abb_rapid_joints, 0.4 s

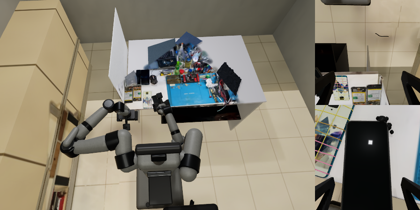R joints 9 0 -21 -112 -1 65 6, 501 -41 45, 62 15 -77, 25 -97 1, 89. L joints -17 82 -15 -143 -20 -47 -86, 309 188 216, 1 3 -100, -1 100 3, 89. Camera -158 4 1315, 46 -2 -89, -6 -100 -1
T_ROB_R: MoveAbsJ [9.2,0.5,-20.8,-112.1,-1.3,64.8,5.8], vmax, fine, tool0;
T_ROB_R: g_MoveTo 89.1;
T_ROB_L: MoveAbsJ [-17.3,82.4,-15.1,-142.5,-20.0,-47.3,-86.3], vmax, fine, tool0;
T_ROB_L: g_MoveTo 89.1;

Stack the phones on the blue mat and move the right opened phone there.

T_ROB_R: MoveAbsJ [7.9,-3.5,-19.0,-102.9,-5.9,58.7,2.3], vmax, fine, tool0;
